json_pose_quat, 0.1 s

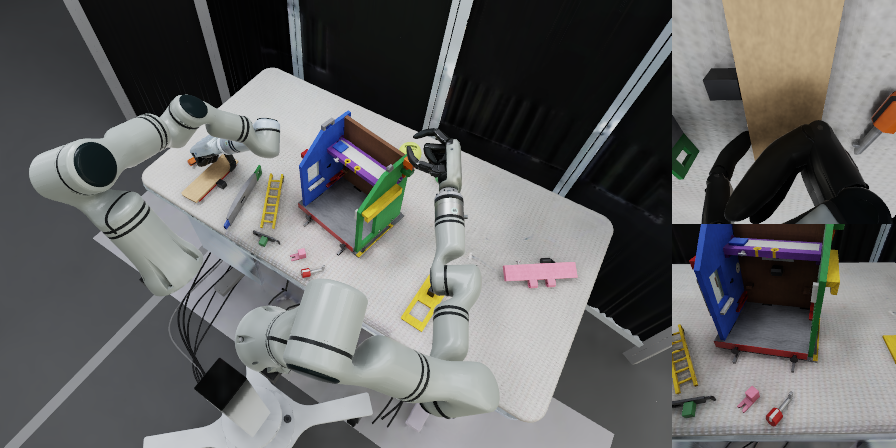R 489 -104 308, -9 94 34, 98 2 21, 25, tips -16 97 109, -32 119 134, -29 87 77, -41 86 60, -60 81 54. L 373 412 15, 35 -6 -94, -2 100 -7, 61, tips 21 85 123, 43 134 141, 36 84 80, 48 85 63, 64 81 53. Camera -136 -338 976, 46 31 -83, 57 -82 0
{"right": {"position": [0.489, -0.104, 0.308], "rotation": [0.541, -0.336, -0.465, -0.615], "gripper": 0.025, "thumb": [-0.016, 0.097, 0.109], "index": [-0.032, 0.119, 0.134], "middle": [-0.029, 0.087, 0.077], "ring": [-0.041, 0.086, 0.060], "little": [-0.060, 0.081, 0.054]}, "left": {"position": [0.373, 0.412, 0.015], "rotation": [0.176, -0.016, 0.984, -0.035], "gripper": 0.061, "thumb": [0.021, 0.085, 0.123], "index": [0.043, 0.134, 0.141], "middle": [0.036, 0.084, 0.080], "ring": [0.048, 0.085, 0.063], "little": [0.064, 0.081, 0.053]}}

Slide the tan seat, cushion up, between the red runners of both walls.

{"right": {"rotation": [0.541, -0.337, -0.465, -0.615], "gripper": 0.032, "thumb": [-0.016, 0.097, 0.108], "index": [-0.032, 0.118, 0.133]}, "left": {"gripper": 0.015}}
